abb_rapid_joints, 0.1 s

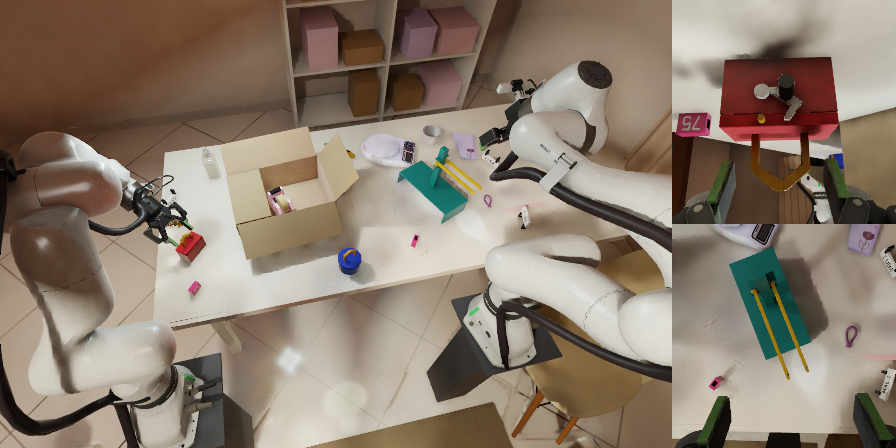R joints -2 -62 -8 -160 -3 125 -6, 346 -529 392, 45 1 -89, 3 -100 0, 85. L joints -1 30 10 -112 -35 99 -20, 460 422 90, -47 -57 -67, 78 -63 0, 64. Camera -306 84 1084, 57 -13 -81, -23 -97 0
T_ROB_R: MoveAbsJ [-2.1,-61.9,-7.6,-160.4,-2.8,125.1,-5.7], vmax, fine, tool0;
T_ROB_R: g_MoveTo 85.2;
T_ROB_L: MoveAbsJ [-0.8,30.2,10.0,-112.2,-34.5,99.0,-20.2], vmax, fine, tool0;
T_ROB_L: g_MoveTo 63.8;

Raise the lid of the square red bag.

T_ROB_L: MoveAbsJ [-1.1,31.3,9.5,-112.9,-35.2,100.5,-19.5], vmax, fine, tool0;
